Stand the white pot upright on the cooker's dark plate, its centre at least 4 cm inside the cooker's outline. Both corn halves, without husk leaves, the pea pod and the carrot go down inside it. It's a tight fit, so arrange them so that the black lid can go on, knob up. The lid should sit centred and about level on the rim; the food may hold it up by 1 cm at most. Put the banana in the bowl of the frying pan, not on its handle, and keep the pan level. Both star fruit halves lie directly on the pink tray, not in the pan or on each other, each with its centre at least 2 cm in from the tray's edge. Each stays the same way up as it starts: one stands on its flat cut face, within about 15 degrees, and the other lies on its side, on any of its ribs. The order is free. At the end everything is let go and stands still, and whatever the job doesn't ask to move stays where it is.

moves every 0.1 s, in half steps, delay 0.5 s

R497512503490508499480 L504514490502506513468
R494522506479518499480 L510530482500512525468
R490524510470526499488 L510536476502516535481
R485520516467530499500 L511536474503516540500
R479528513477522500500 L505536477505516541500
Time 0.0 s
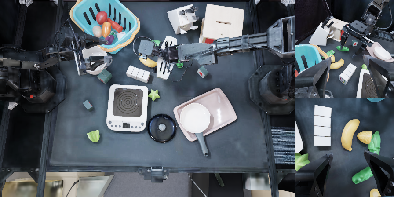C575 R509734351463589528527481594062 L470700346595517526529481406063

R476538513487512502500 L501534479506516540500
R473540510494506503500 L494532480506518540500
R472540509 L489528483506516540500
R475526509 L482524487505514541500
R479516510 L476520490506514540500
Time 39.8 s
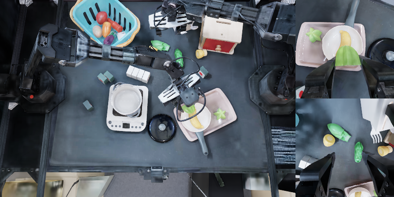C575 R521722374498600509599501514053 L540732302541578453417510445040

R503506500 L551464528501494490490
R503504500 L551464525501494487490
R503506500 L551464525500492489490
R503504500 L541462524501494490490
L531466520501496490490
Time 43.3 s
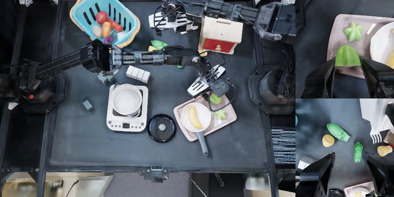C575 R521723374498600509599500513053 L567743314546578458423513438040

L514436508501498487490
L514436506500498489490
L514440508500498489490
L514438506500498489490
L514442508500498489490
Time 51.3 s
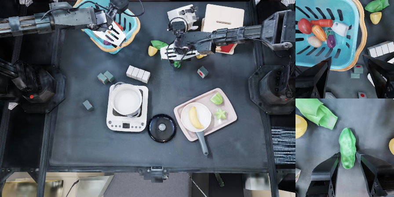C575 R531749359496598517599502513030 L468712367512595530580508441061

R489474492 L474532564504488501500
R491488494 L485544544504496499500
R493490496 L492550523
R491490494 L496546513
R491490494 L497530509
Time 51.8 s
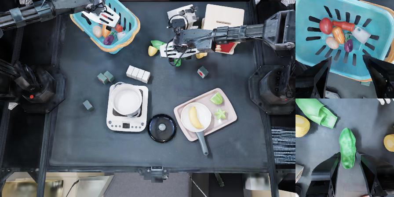C575 R531743359498599517599500511030 L460714383502596530589511456061

R491490494 L497522509
R493492496 L496520510
R497496497 L496518510
R497496497 L497514511
R497496497 L497512511
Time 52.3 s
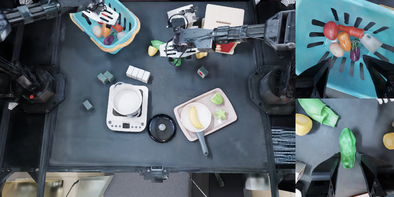C575 R531742359498599517599500511030 L458723387502595530590511457061

R497496497 L496512510
R497496497 L496512510
R497496497 L496510510
R497498497 L496504510
R497498497 L497498509
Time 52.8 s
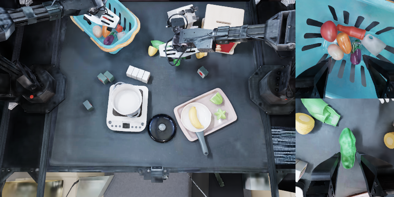C575 R530741358498598517599500512030 L458729388502595530590511457061

R497498497 L496496507
R497498497 L497496509
R497498497 L496496507
R497498497 L496494507
L496494507
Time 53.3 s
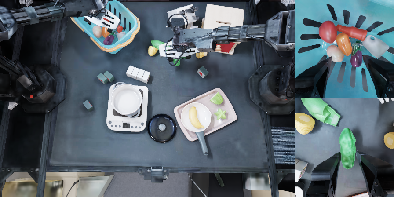C575 R530741358497598517599500512030 L458731388502595530590511457061

L497494509
L497494509
L497494509
L497494509
L497492509
L497494509
L497494506
L497494506
L499494504
L499494504
L499494504
L499494504
L499494504
L499494504
L499494504
L499494504
L501494501
L501496501
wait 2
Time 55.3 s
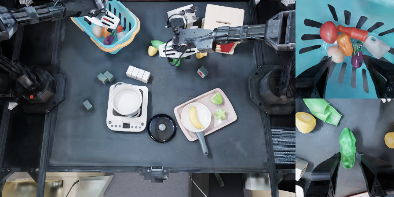C575 R530741358497598517599501512030 L458731389502595531590512458061

R484488485500500503490
R469474469
R453462454499500507490
R447460448497500509490
R446464447497502509490
R446464450499504507490
R447468448499502507490
R447470448499500507490
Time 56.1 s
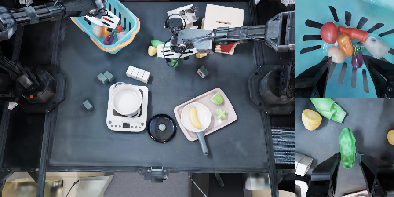C575 R525737354495598517599503513030 L458731389502595531590512458061

R446472447497502509490
R443472447497502509490
R443472447499502507490
R444476445497500506490
R444478445497502506490
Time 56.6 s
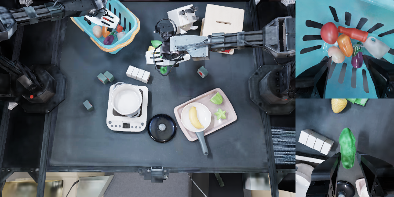C575 R513727343487598516599511513030 L458731389502595531590512458061

R442478445497502506490
R442480445499500507490
R442482443499500507490
R442484443499500507490
R442486445499502507490
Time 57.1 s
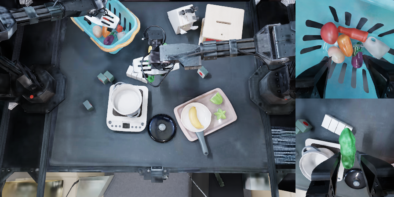C575 R502721333481597515598517512030 L458731389502595531590512458061

R460494464
R466496469500502506490
R466496472
R466498469500502506490
R473498473
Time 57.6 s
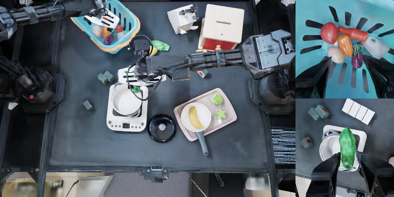C575 R490716321476596513597523511030 L458731389502595531590512458061

R481508482
R487516487
R490520493
R489518492500500503490
R490514490
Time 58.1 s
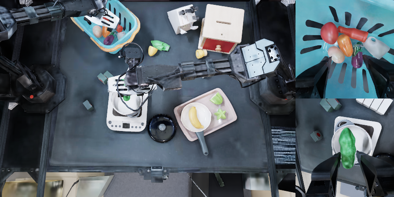C575 R482714313472595513596527511030 L458731389502595531590512458061

R491518489
R494522492
R496518493
R496508496
R497504497
